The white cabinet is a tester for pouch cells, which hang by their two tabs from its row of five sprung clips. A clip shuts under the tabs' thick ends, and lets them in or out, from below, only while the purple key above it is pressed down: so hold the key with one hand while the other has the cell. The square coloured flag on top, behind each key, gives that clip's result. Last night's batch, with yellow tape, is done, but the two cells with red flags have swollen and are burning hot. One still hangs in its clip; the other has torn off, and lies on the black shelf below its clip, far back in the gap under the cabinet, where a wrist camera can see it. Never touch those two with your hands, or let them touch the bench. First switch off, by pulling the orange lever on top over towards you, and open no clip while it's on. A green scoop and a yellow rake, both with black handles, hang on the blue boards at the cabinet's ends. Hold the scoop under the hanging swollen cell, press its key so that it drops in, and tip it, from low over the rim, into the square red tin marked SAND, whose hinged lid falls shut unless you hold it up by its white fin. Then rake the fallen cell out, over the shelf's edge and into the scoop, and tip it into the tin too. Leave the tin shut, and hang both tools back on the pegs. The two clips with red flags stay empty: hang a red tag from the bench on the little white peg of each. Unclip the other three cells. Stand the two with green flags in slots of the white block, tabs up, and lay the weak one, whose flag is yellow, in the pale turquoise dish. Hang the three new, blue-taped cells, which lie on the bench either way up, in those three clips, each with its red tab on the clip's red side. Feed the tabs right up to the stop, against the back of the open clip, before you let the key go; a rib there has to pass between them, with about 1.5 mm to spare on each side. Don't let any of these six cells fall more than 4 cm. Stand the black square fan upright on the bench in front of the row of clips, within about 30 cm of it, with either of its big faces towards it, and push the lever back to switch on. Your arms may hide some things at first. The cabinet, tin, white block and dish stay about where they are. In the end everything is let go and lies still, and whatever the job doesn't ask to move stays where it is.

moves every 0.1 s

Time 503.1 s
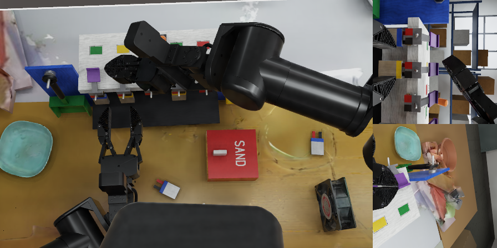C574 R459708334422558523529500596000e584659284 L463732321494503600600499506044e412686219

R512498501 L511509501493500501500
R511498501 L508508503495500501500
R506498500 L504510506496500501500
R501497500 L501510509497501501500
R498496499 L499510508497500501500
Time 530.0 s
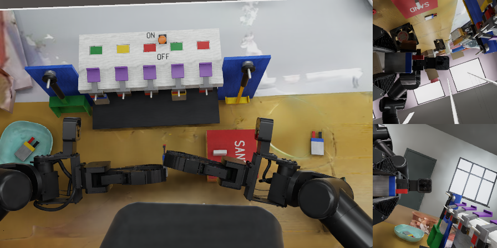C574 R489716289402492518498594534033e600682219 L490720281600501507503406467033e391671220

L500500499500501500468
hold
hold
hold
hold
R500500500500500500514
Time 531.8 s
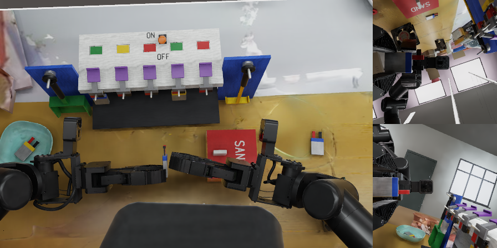C574 R492717288402491518497594533044e602681219 L490720281600501506503406467033e391671220

R509500500
R509496500
R510491500
R508487500
R506487500
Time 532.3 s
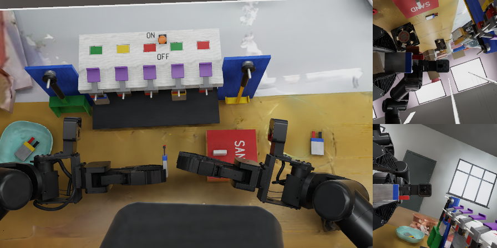C574 R496713287402491518497594534044e605679218 L490720281600501506503406467033e391671220

R505487499
R503493500
R501498500
hold
hold
L501503502501499501490e501501499
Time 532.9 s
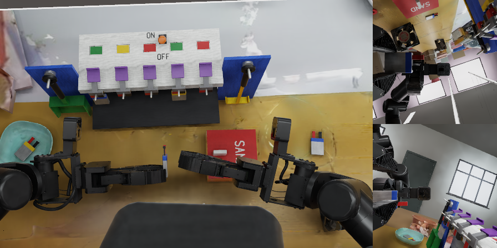C574 R497710287402491518498594534044e607677217 L490720281600501506503406466033e391671220

L503513506503497505490e502502498
L506527510505494510490e504504497
L508537514507492514490e506506496
L508543519509490516490e509508496
L506544524511487518490e510510495
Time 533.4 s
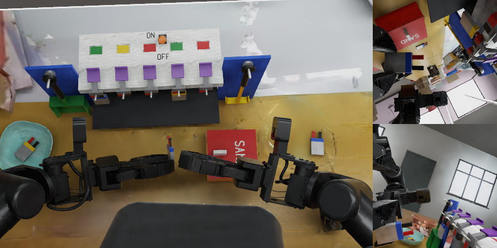C574 R497710287402491518498594534044e607677217 L493736291595521523529415455033e394674218

L502542528512485519490e511510494
L500535529512483518490e512510493
L497526530513482516490e513510494
L495517527513482514490e513510493
L493508525512482512490e513509494
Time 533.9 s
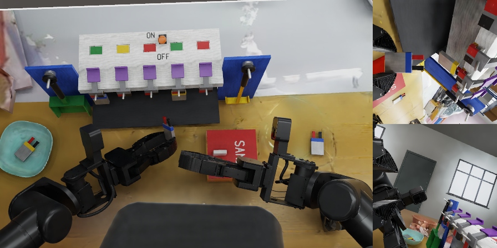C574 R497710287402491518498594534044e607677217 L491749309573536559567442453033e400679215

L493500521511483509490e512508494
L493495515509484507490e510507494
L493494510507487505490e509505495
L496493505505491502490e506504496
L498495502503494501490e504502498
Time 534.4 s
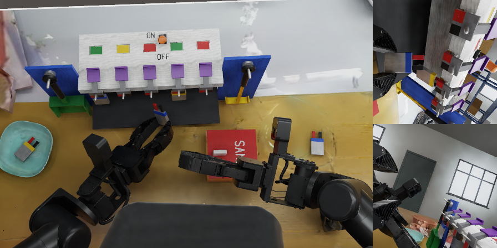C574 R497710287402491518498594534044e607677217 L487746316553531579581454464033e404682213

Le502501499
L501502498
L501501498
L501501498
L501501498
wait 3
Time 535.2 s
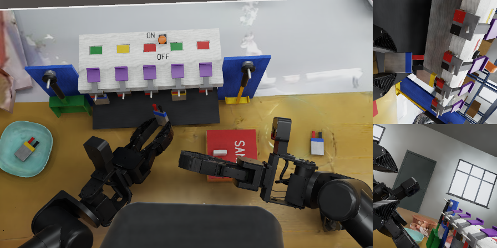C574 R497710287402491518498594534044e607677217 L487746316552531580582455465033e405682213

hold
L496502503501499502490e502501501
L486507510504494506490e506504502
L473513518507488511490e513508503
L466514520509485515490e519512504
L463511519511482517490e523513506
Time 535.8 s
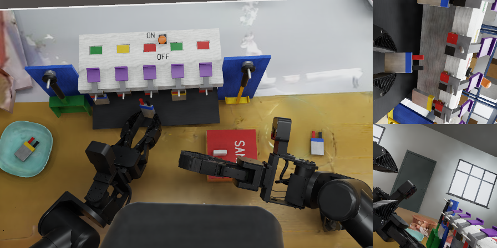C574 R497710287402491518498594534044e607677217 L476750323531528591594474476033e411685214

L464505516513481517490e526514508
L472498509514483515490e528513509
L481493501514485512490e528512509
L489491496513487510490e527510509
L496492493511490507490e524508508
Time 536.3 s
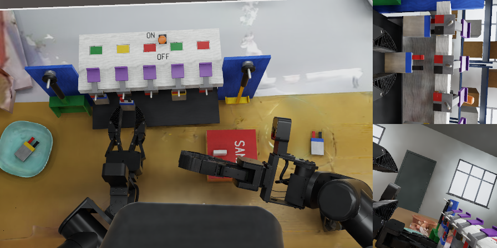C574 R497710287402491518498594534044e607677217 L465746325499506600600498501033e423691217

L500493493509494504490e519506507
L501496495505497503490e511503504
Le504501502
hold
L499501501
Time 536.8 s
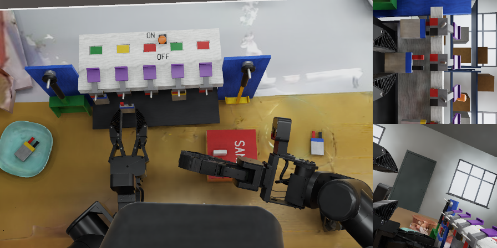C574 R497710287402491518498594534044e607677218 L465744323495500600600501505033e428692218

hold
hold
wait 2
R497500501502499499500e499501503
R487501504506496496500e495505512
R474501510513493492500e488510523
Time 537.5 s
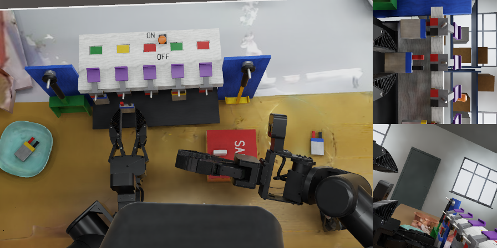C574 R494712288401496514501592539044e605678221 L465745324495500600600501505033e428692218

R464498518519491489500e482513535
R459496526524490487500e478512545
R457493535529490485500e474509553
R458490544531491483500e472504557
R461485550532493483500e472498558
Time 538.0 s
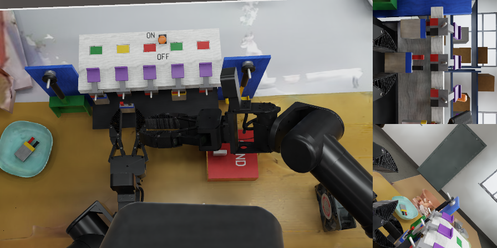C574 R476712305403523503517563576044e595682243 L465745324495500600600501505033e428692218

R466479552531496485500e474493554
R473477548528498487500e478490546
R480478539522498490500e482489536
R487483524513499494500e488492523
R493492509505500498500e495496510
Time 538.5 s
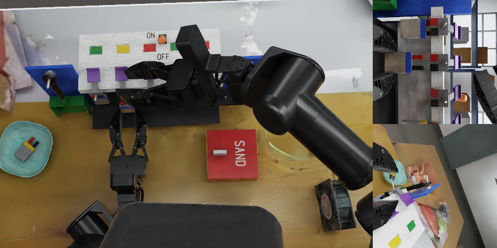C574 R467703325409539512524527593044e587679262 L465745324495500600600501505033e428692218

R498500501
hold
hold
hold
R494508508506499493500e492496511
R487519526518500479500e477488530
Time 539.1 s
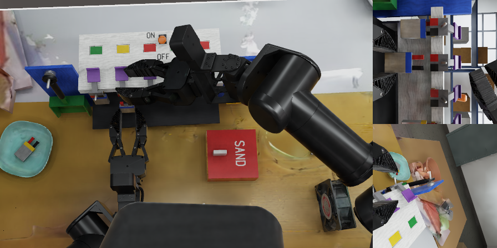C574 R466707328413547516527518595044e586678264 L465745324495500600600501505033e428692218

R485515533522501476500e473484535
R489501517513499488500e484489521
R497500504503499497500
R501502500
hold
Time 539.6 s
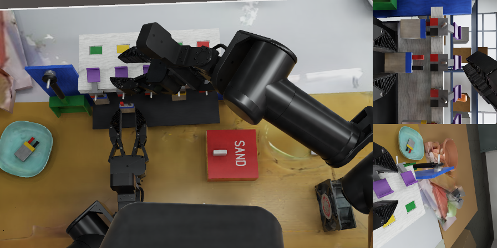C574 R463709334421557523528500596044e580674272 L465745324495500600600501505033e428692218

hold
hold
R500502500500500500460 L500500502
R500503500500500500460 L500499503
R500504500500500500464 L500499504
R499505500500500500483 L500498504499500499490
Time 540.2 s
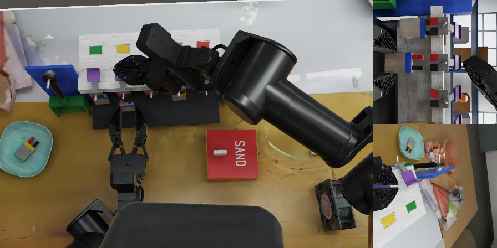C574 R463710335421557523528500596001e580674272 L465745325495500600600501505033e428692219

R499509500 L500498504
R499511500 L500497503
R499512501 L500499503
R499511503 L500498504
R501512502 L500498503
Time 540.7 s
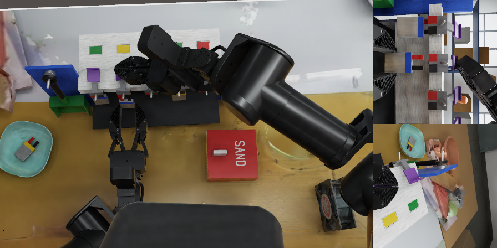C574 R463713336421557523528500596000e580675272 L465744326494501600600501506033e427692219

R501511501 L500499502
R501512501 L500499502499500499490
R501513501 L500499502
R501512500 L501498501
R502510498
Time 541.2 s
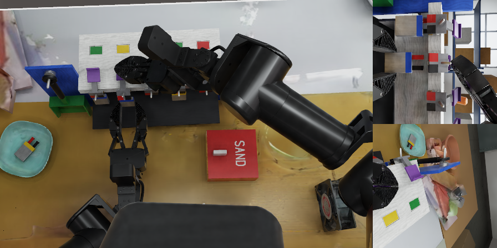C574 R462715337421556524528499596000e579675272 L465744327494502600600500506033e427692219

R502508498
R502508497 L500497500
R502508497 L500495500
R502508497 L500495500
R502508497 L499496499
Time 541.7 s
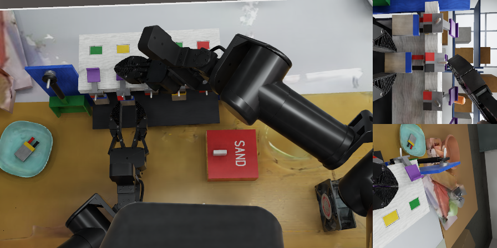C574 R462715337421556524528499596000e579675271 L465742328495502600600500505033e426692219

R502508497 L499496499
R502507497 L499496499
R502506497 L500497500
R502506497 L500497500
R502506497 L499496500
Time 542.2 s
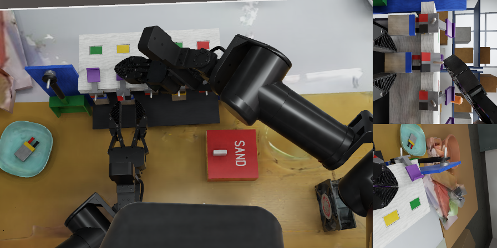C574 R462716337421556524528499596000e579675271 L465740328495502600600500505033e424691218

R502506497 L499496499
R502506497 L499497499
R502506497 L500497500
R502506497 L500496501
R502506497 L499497500
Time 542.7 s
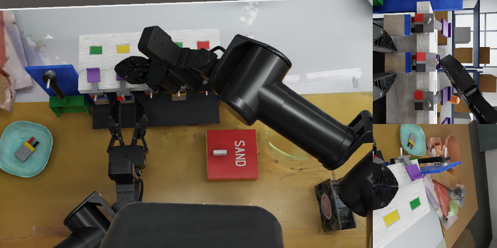C574 R462716337421556524528499596000e579675271 L465739328495502600600500505033e423691218

R502506497 L499498501
R502506497 L499499503
R502506497 L499499503
R502506497 L500498502
R502506497
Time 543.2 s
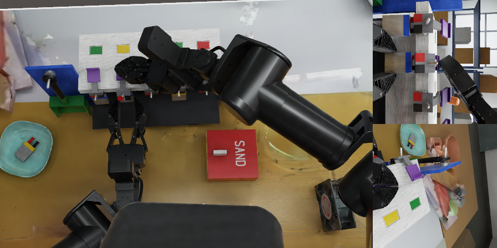C574 R462716337421556524528499596000e579675271 L465739329494502600600500506033e422691218

R502506497
R502506497
R502506497
R502506497
R502506497
R502506497
R502506497
R502506497
R502506497
R502506497
R502506497
R502502496
R502499494
R502496493
R502495493
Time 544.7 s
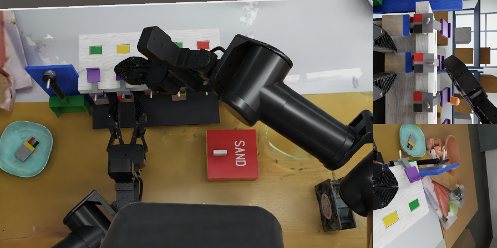C574 R463714336421557524528499596000e579675271 L465739329494502600600500506033e422691218

R502493494
R502491496
R501487499 L500501500
R501484501
R500480503 L500502500
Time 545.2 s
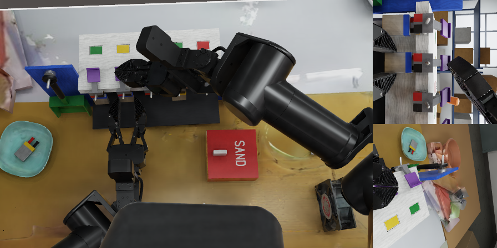C574 R463711334422559522528501596000e580674272 L465739329494502600600500506033e423691218

R498482504 L500502500
R498489503 L500502500
R498493502 L500502500
R498493502 L500502500500500501514
R498493502 L500502500500500501513
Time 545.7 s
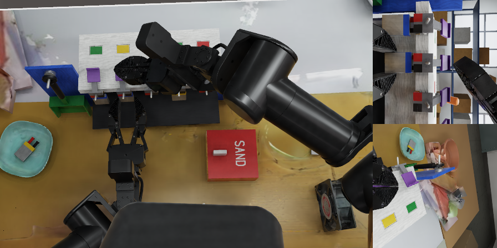C574 R463709334422558523528500596000e580674273 L465738329494501600600500506037e423691218

R498493502 L500502500500500500511
R498495502 L498507497498499501505
R499497501 L498508497
R499498500 L499507497
R499498500 L499507497
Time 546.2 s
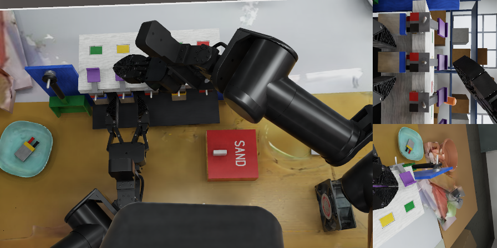C574 R463708334422558523528500596000e580674273 L465738329494500600600500506045e423691218

L500507491
L500505487
L501503490
L501502491
L501502490
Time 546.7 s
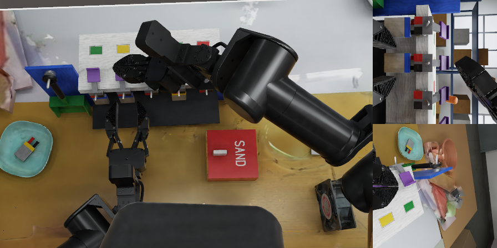C574 R463707334422557523528500596000e580674273 L465738326493501600600500506045e422691216

L501503489
L501500491
L501498493
L501498494
L501498495
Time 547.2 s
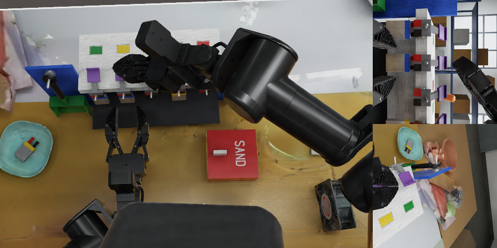C574 R463707334421557523528500596000e580674273 L465737323494501600600500506045e421690214

L501499495
L500499496
L500499496
L500498497
L501498497
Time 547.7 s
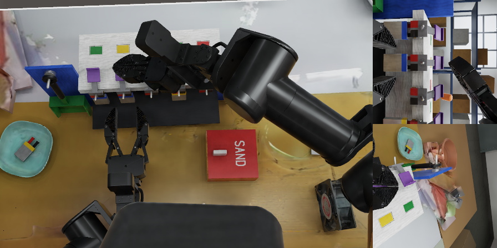C574 R463707334421557523528500596000e580674273 L465735322494501600600500506045e419689213

L500498497
L500499497
L500499497
L500499497
L500498497
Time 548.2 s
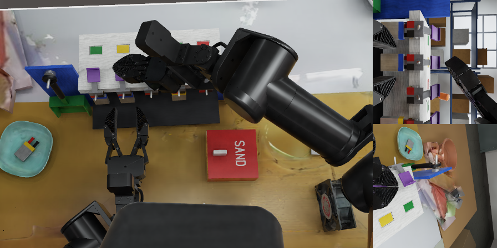C574 R463707334421557523528500596000e580674273 L465733321494501600600500506045e418689212

L500498497
L500498497
L500500498
L500502498
L499503499
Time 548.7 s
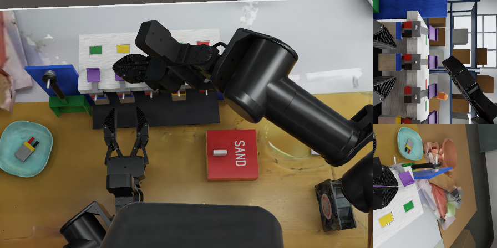C574 R463707334421557523528500596000e580674273 L466732321494501600600500506045e417688212

L499503499
L499503499
L499503499
L499503499
L500502499
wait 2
L504502499498499499500e501500500
L513506497493497497500e505502499
L528507494488495495500e510504499
